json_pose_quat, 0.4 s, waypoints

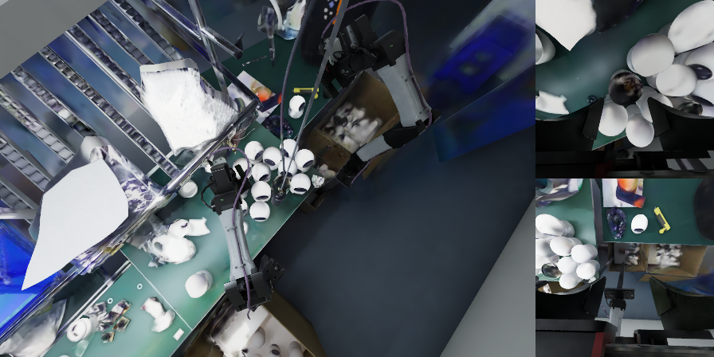R 278 -390 432, 49 0 -87, 1 -100 0, 87. L 346 110 258, 42 -29 -86, -40 -91 12, 87. Camera 133 155 1114, 15 -18 -97, -77 -64 0
{"right": {"position": [0.278, -0.390, 0.432], "rotation": [0.000, 0.968, 0.005, 0.252], "gripper": 0.087}, "left": {"position": [0.346, 0.110, 0.258], "rotation": [0.108, 0.947, -0.183, 0.240], "gripper": 0.087}}

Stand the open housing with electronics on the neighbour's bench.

{"left": {"position": [0.345, 0.105, 0.253], "rotation": [0.110, 0.947, -0.181, 0.240]}}
